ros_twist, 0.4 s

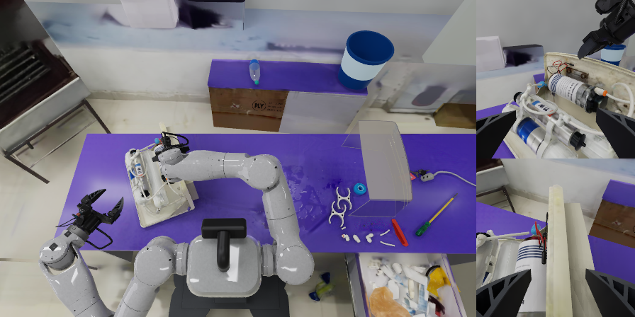R 454 251 275, 65 28 -71, 38 -92 -1, 53. L 242 444 296, 89 -38 -26, -40 -92 -1, 90. Camera -120 -36 1304, 46 0 -89, 1 -100 1

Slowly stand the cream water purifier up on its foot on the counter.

right_twist: {linear: {x: 0.004, y: 0.000, z: -0.019}, angular: {x: 0.01, y: -0.04, z: 0.00}}
right_gripper: {position: 0.052}
left_twist: {linear: {x: 0.000, y: 0.000, z: 0.000}, angular: {x: 0.00, y: 0.00, z: 0.00}}
left_gripper: {position: 0.090}
